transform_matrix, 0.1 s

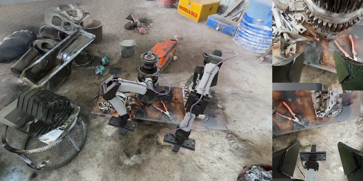R 280 -260 413, 47 -2 -88, -3 -100 0, 87. L 218 100 241, 76 38 -52, 44 -90 0, 68. Camera -552 -68 1095, 67 21 -72, 31 -95 1
right matrix: 0.884 -0.032 0.466 0.280 -0.028 -0.999 -0.016 -0.260 0.467 0.001 -0.885 0.413; gripper: 0.087
left matrix: 0.468 0.444 0.764 0.218 0.236 -0.896 0.376 0.100 0.851 0.004 -0.524 0.241; gripper: 0.068

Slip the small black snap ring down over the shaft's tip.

right matrix: 0.884 -0.032 0.466 0.280 -0.028 -0.999 -0.016 -0.260 0.467 0.001 -0.884 0.413
left matrix: 0.418 0.533 0.735 0.210 0.255 -0.846 0.469 0.117 0.872 -0.009 -0.489 0.210
